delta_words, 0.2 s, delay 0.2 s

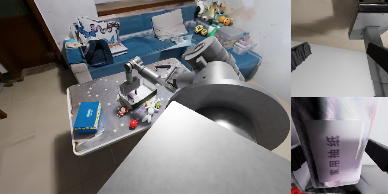R -123 863 775, 0 100 0, 73 0 68, 80. L -701 757 -95, 58 68 -44, 61 0 80, 96. Base. Head -52 48. Camera 918, -1 75 66, 100 1 0

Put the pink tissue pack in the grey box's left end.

R right 1 down 13 near 1 open 16 L right 0 B500500500
